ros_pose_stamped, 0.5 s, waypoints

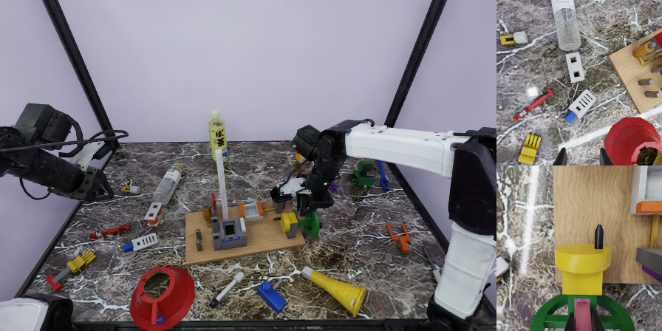R 273 -147 109, -5 25 -97, 99 17 -1, 12. L 238 332 222, 42 -23 -88, -30 -95 10, 26. Camera -171 -6 653, 76 1 -65, 0 -100 -1
right_pose: {position: {x: 0.2731, y: -0.1470, z: 0.1085}, orientation: {x: -0.640, y: -0.757, z: -0.081, w: 0.103}}
right_gripper: {position: 0.0120}
left_pose: {position: {x: 0.2378, y: 0.3317, z: 0.2216}, orientation: {x: 0.960, y: -0.136, z: 0.229, w: 0.085}}
left_gripper: {position: 0.0260}

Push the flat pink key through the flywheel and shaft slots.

right_pose: {position: {x: 0.2747, y: -0.1520, z: 0.0995}, orientation: {x: -0.631, y: -0.765, z: -0.087, w: 0.094}}
right_gripper: {position: 0.0000}
left_pose: {position: {x: 0.2377, y: 0.3317, z: 0.2217}, orientation: {x: 0.960, y: -0.135, z: 0.229, w: 0.085}}
left_gripper: {position: 0.0257}
